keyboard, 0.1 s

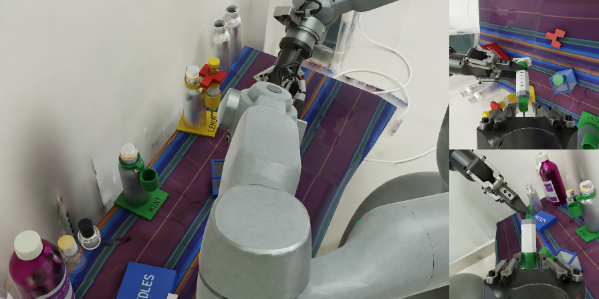R 74 888 766, -39 41 -82, -72 42 55, 25. L 26 833 736, -9 75 66, -30 61 -73, 27. Camera 1068, 0 78 62, 100 0 0

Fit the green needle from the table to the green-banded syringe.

R> x25 L> d1 r2 s1
